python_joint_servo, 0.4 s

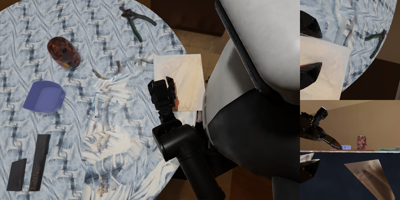R joints 56 -3 -1 -65 -83 3 88, -10 -213 1, 99 17 1, 1 0 -100, 42. L joints 1 20 -54 -112 6 37 -18, 214 -184 14, 16 -83 -53, -94 -29 16, 55. Camera 227 126 784, 3 -26 -96, -99 -10 0
right.servo_j([0.970, -0.048, -0.013, -1.127, -1.446, 0.048, 1.532])
right.gripper.move(0.042)
left.servo_j([0.022, 0.354, -0.949, -1.963, 0.110, 0.654, -0.319])
left.gripper.move(0.055)

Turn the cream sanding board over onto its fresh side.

right.gripper.move(0.043)
left.servo_j([0.003, 0.360, -0.930, -1.989, 0.131, 0.695, -0.344])
